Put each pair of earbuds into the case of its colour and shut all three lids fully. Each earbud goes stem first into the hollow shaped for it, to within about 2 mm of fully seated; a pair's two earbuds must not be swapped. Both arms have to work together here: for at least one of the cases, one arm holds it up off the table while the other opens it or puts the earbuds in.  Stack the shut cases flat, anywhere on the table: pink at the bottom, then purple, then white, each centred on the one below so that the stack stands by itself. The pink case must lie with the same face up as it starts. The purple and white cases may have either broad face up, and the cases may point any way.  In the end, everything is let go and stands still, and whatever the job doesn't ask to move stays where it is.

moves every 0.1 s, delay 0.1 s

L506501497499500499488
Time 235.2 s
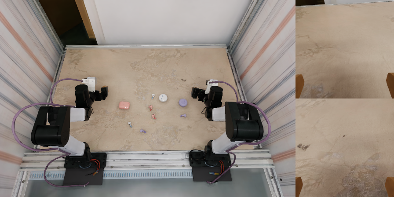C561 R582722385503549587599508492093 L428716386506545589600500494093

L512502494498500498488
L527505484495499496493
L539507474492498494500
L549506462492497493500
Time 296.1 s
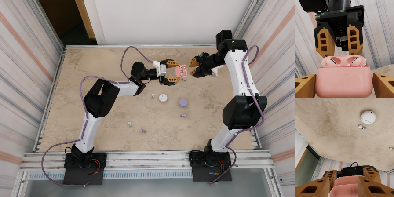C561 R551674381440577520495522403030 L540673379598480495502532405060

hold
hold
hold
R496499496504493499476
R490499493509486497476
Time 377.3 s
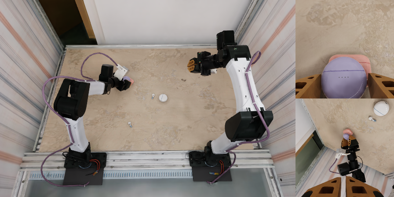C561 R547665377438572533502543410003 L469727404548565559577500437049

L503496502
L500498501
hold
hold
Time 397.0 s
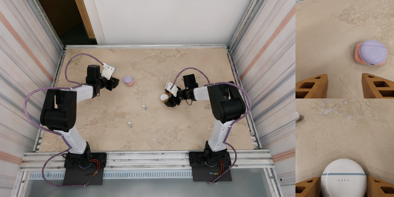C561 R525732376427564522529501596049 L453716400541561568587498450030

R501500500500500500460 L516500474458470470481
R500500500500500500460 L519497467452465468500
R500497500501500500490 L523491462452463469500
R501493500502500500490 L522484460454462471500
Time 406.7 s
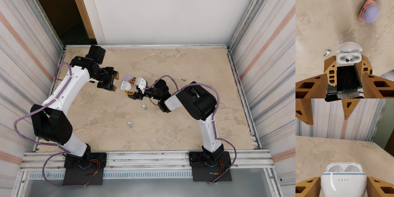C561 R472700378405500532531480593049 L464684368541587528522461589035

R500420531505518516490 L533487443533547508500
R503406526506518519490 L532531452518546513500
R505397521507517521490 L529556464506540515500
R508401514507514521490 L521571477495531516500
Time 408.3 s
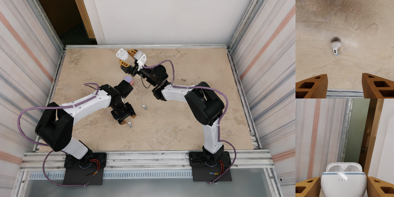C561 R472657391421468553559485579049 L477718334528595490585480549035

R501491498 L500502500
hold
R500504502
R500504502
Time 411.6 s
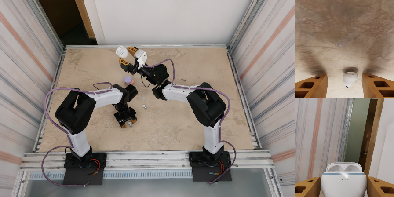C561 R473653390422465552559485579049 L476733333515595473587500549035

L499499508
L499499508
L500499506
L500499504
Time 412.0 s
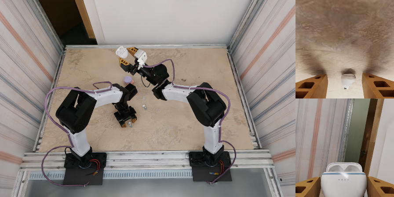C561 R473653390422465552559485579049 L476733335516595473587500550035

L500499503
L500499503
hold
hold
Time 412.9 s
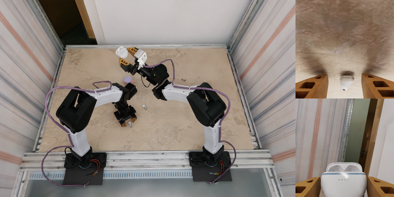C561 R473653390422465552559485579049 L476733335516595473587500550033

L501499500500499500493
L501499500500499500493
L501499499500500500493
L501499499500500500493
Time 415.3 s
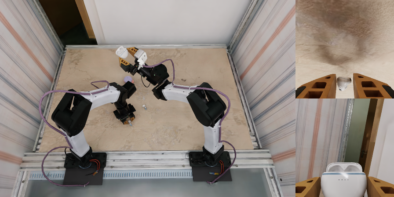C561 R473653390422465552559485579049 L476729337519596478586494550015

R526503525501508500490 L489436529524499500500
R542505540501512500490 L482428541526497505500
R560509553503517501490 L478420549527495508500
R569515557504519501490 L473418549527494509500
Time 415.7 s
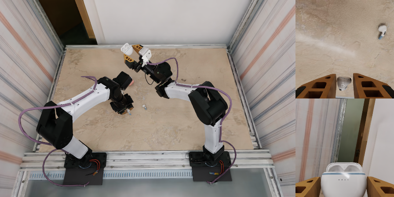C561 R481653398426465558565485574049 L476708347525597506584476548015

R529525524506510501490 L466418541525493511500
R488531491508500501490 L461417536525492513500
R447531459505489499490 L455415530524491515500
R427527442503483498490 L450414526524490516500
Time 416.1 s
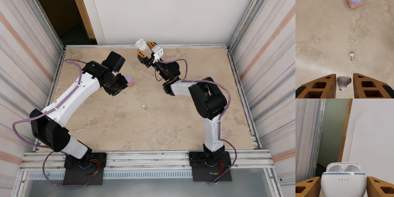C561 R491662406433462564573484567049 L469681362517592534581467549015

R429517435503483498490 L449421520522489516500
R435513435503483498490 L449431516519488517500
R446513440503486498490 L464451512513491513500
R453514444502487498490 L477466512509495508500
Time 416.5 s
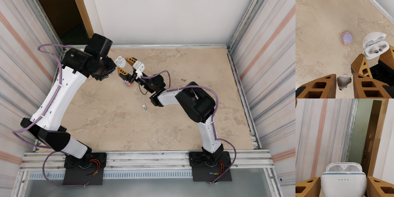C561 R467667385420462547556483581049 L457655369503582557578462550015

R467514459502491498490 L491487512504499505500
R477512472501494498490 L499498511502501503500
R489511487501498497490 L501506509500502503500
R495509495 L501510509498502504500
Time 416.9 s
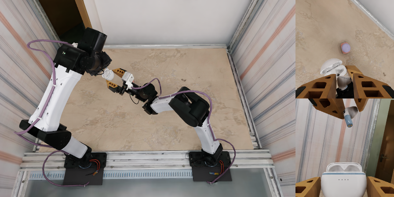C561 R456669370415462537546483587049 L454649370500579562577461551015

R497509499 L501521508495502506500
R497507499 L500533507491501507500
R497506499 L500534507491501507500
R497506499 L500528507493502507500
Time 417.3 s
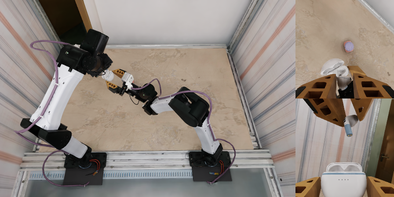C561 R456669370415463537546483587049 L454654370498582558578465552015

R497506499 L500516507496502505500
R497505500 L500509506498502504500
R498503500 L500507507499502503500
L500507507499502503500
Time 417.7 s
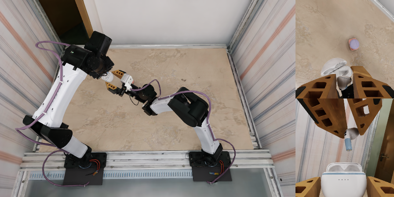C561 R455671370414464537546481587049 L454657370496584554578469554015

L500507507499502503500
L500507507499502503500
L500506506499501503500
L500504505
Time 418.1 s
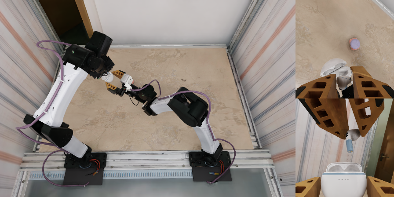C561 R455671370414464537546481587049 L454658370495585553579471553015

L500501504
L499499502
L499499502
hold
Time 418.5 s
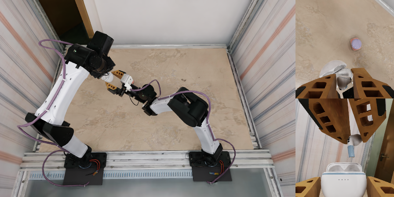C561 R455671370414464537546481587049 L454659371494585552580472553015

hold
hold
hold
hold
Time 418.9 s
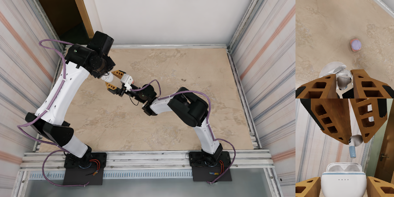C561 R455671370414464537546481587049 L454660372494585553580472553015

hold
L498505501498501501500
L496511504497501503500
L496512504496501503500
L499511503497500502500
L501509502497500501500
L502508501497500501500
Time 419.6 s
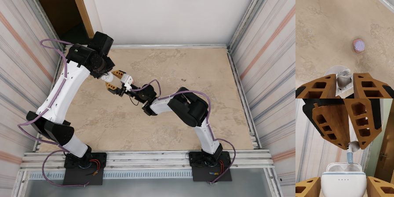C561 R455671370414465537546481587049 L452662372492586551581475554015

L502508501497500501500
L502508501497500501500
L503508499497501501500
L504508499497501501500
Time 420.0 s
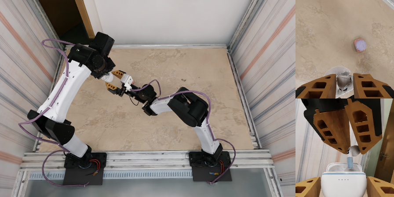C561 R455671370414465537546481587049 L452663373492586550581477554015

L504507499497501501500
L504505499
L503504499
L503504499
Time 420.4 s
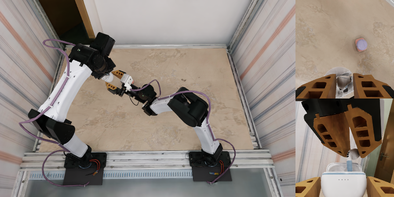C561 R455671370414465537546481587049 L452664373491587549581478554015

L502503499
L502503499
L501502498
L501501498
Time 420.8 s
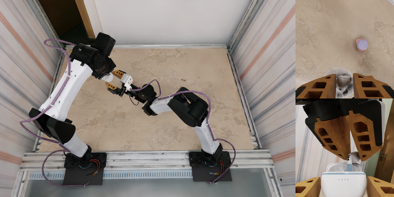C561 R455671370414464537546481587049 L453665373491587548581479555015

L501500498
L501500498
L501500498
L501500498
L501500498
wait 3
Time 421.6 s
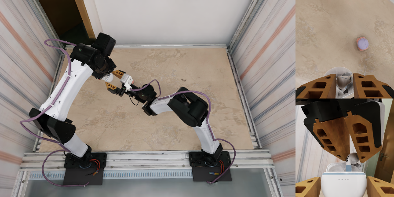C561 R455671370414464537546481587049 L453665373491588547581479555015

hold
L501500499500501499500
L503500498499501498500
R502499502500502501490 L503500499
R503498505499503502490 L502500499
R504498507499505502490 L502500499500501499500
R505498507499504502490 L502500499
R505498507499504502490 L502500499
R505498506500503501490
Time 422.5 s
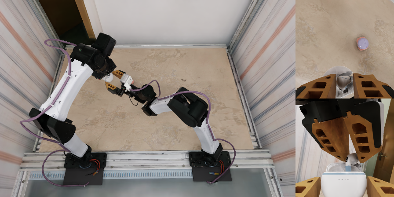C561 R455671370415464539547482586049 L453665373491588547581479554015

R504498506500503501490
R504499506500503501490 L502500499499501498500
R504498506500503501490 L504501498499501497500
R504499506500503501490 L505501497499501497500
R503498504 L504501497499501497500
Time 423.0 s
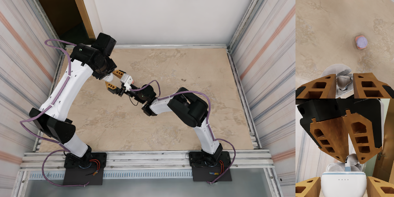C561 R455671370415464540548482586049 L454666373493588547581478554015

R502499502 L503501497
R501499501 L502502497
L502503497498501500500
L502504498
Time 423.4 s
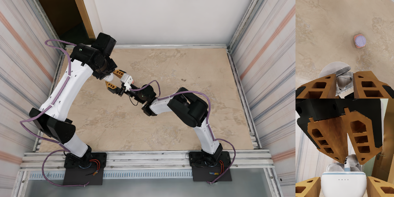C561 R456671371416464541549483585049 L455666373494588547581477553015

L502506497
L503507497497501501500
L504508497497501501500
L505510497496502501500
L505510497496502501500
L504510497496502501500
L504510497496501501500
L503510497496501502500
L503510497496501502500
L503509497496501501500
L503509497496501501500
R500498499 L503507497497501500500
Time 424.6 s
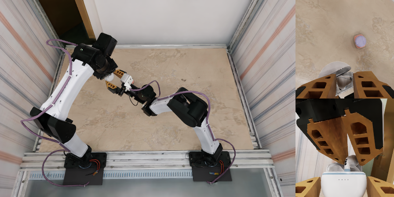C561 R456671371417464542550483585049 L455666373493588547582478553015

R500500500500500500490 L500500500500500500500
R500500500 L500500500
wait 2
L501501500499505503500
L502502500498510505500
L502503500499508504500
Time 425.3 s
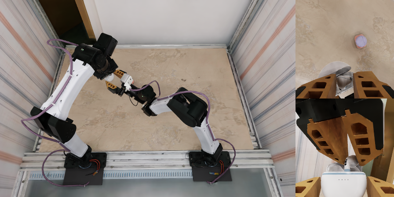C561 R456672371416464542550483585049 L455667373493588546583479552015

L502502500499504502500
hold
R500498500
R500498500
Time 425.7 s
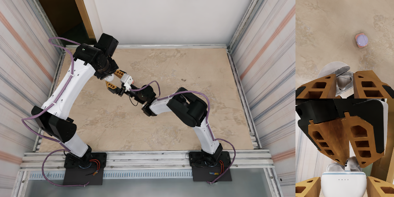C561 R456672371416464542550483585049 L455667373492588546585482549015

R500498499
R500498499
R500498499
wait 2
L500499499500500499514
L500500500500500499506
hold
L498498502
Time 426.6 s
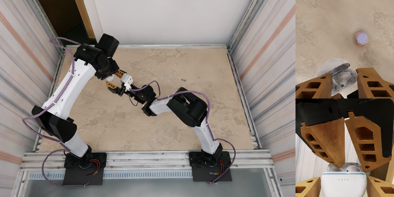C561 R456672372417464542550483585049 L456668373493589545586482548025

L497498502
L497499502
L497499502
L497499501
L497499500
L496497500
L495495501501498500500
L493490501503498499500
L493486502505497498500
L493486502505497498500
L494486501504498498500
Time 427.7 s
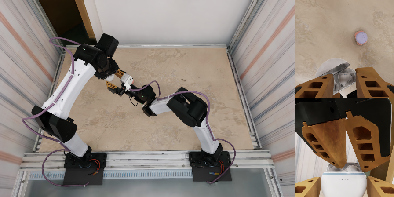C561 R456672372417464542550483585049 L456668373494589545585481549021

R503498506501502500490 L495486501504498499500
R507497514501505501490 L495486501504498499500
R518494535502514502490 L491480502507497499500
R529490555504524504490 L487473503509496498500
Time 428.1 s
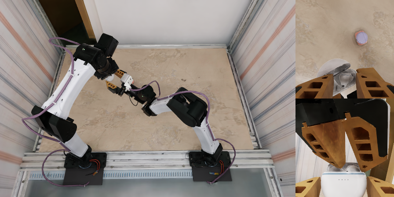C561 R456672372417464543551483584049 L456668373494589545585481549021

R545490576504533505490 L506479505506498490500
R559492593503541506490 L524489503501501482500
R567499592501542505490 L547512503494506479500
R563511583499539503490 L562530505489508479500
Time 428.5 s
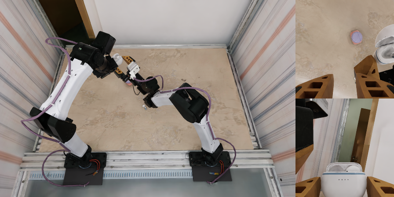C561 R468662392435453560573482566049 L458666373502589545584474548021

R563518574497537502490 L567549506484508483500
R565519570496536501490 L571563502480509486500
R572518566496537502490 L566567496478507488500
R576517563496537502490 L562565492478506488500
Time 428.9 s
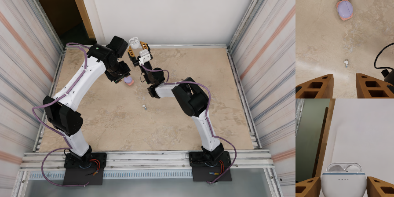C561 R488660414463448577592485535049 L474681372516595525585473546021

R579520557495536502490 L557566487478504490500
R581523553494536502490 L554568482477503491500
R584526547493536503490 L545566479478502494500
R585527544492536503490 L537562478479501496500
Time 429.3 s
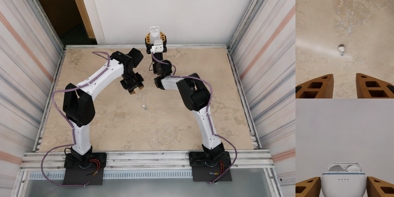C561 R513657430494445583600491501049 L489703367523597499586480546021

R579529536492532503490 L525546484485500499500
R572530531491529503490 L516533488490500501500
R549529523492519501490 L508519493495499501500
R529527519493511499490 L504511496498499501500
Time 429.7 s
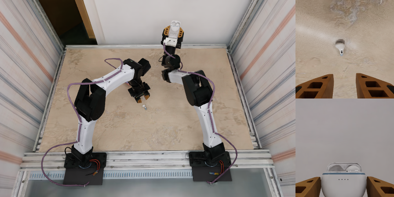C561 R539658440524445580595498470049 L496717362523596484588487547021

R511527514493505497490 L503508498
R502526512492503497490 L503507498
R499527511492502497490 L504507499
R499527511492502497490 L504507498
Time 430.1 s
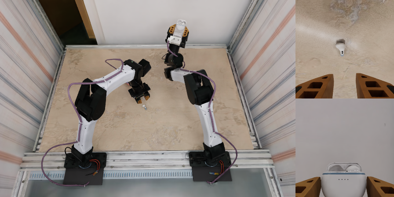C561 R544658441529445578594500465049 L496717362522596484588488547021

R499527511492501497490 L504507499
R499528511492501497490 L503507498
R499525510492501497490 L502506498
R500519508493501497490 L501504499
R500511506495501498490
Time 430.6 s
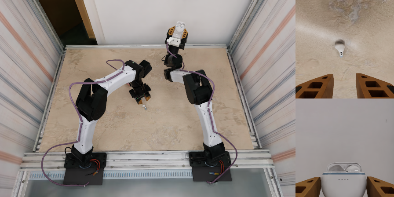C561 R543662442529447580593497464049 L496719361522596483587488547021

R501507504497501499490
R501505503
R501504502
hold
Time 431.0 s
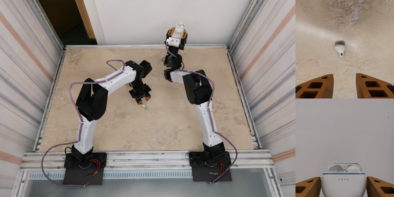C561 R543664443529449581593495463049 L496719361522596483587489548021

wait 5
R500498499
R500498499
R500498499
R500498499
R500498499
R500498499
R500498499
R500498499 L500503500499500501515
R500498499 L500507500499500501515
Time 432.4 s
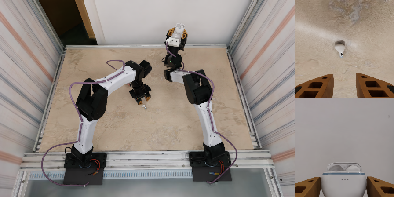C561 R544665444529450581593494463049 L496719361522596483587489548024

R500498499 L500515500497501502509
R500498499 L501521501496501503500
R500498499 L501523502496501503500
R500498499 L501521503496500503500
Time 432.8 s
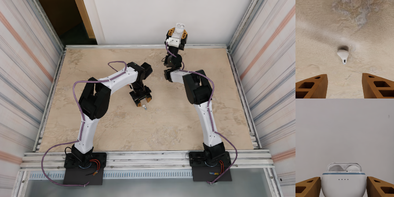C561 R544665444529450581593494463049 L496725361519596478587494548036

R500498499 L501515504
R500498499 L501511505499500501500
R500498499 L501508505499500501500
R500498499 L501508505
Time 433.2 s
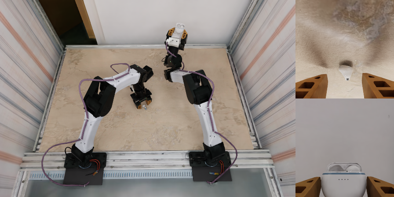C561 R544665444529450581593494463049 L496731361516595474588498548036

R500498499 L500505505
L499503504500500500500
L499501504
L499500504
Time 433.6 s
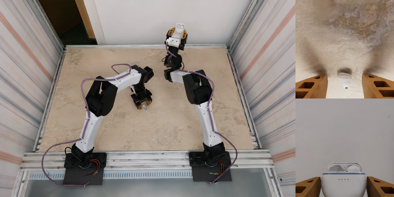C561 R544665444529450581593495463049 L496733361515595473588500548036

L500500504
L499500504
L500500504
L500500504
L500500503
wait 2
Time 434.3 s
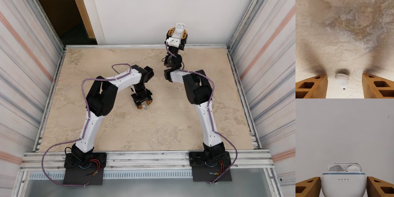C561 R544665444529450581593495463049 L496733361515595474588499548036

hold
L500500500500501500495
L500500500500501500495
L500500500500500501493
L499500500500500501493
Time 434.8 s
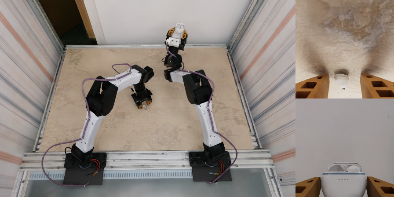C561 R544665444529450581593495463049 L497733362515595474588499548031

L499500500500500501493
L498500499499500501493
L499500499500500501493
L498500499499500501493
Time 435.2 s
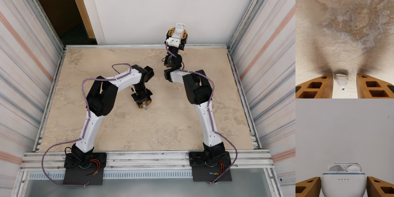C561 R544665444529450581593495463049 L497733362515595474588499548021

L498500499499500501493
L498500499499500501493
L498500498499500501494
L498500498499500501495
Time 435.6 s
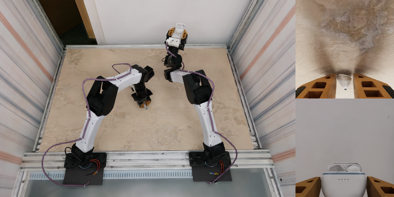C561 R544665444529450581593495463049 L497733362515595474588499548015

L498500498499500501495
L498500498500500501506
hold
hold
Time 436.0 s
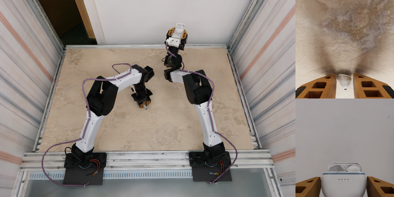C561 R544665444529450581593495463049 L497733362515595474588499548015

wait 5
L499496499
L499493499501500499500
L500485499502499497500
L501478499504499496500
L494462512510499496500
L488445528518498496500
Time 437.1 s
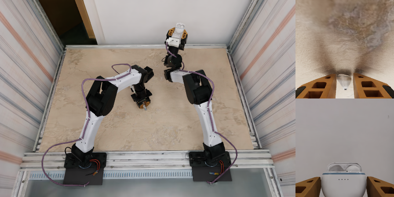C561 R544665444529450581593495463049 L496732361515595473588500548015

R492500500500499499490 L476431548525495497500
R484501500499498498490 L464424562530493499500
R463504499499495495490 L457422568531492501500
R441510499498492492490 L453423566531491502500
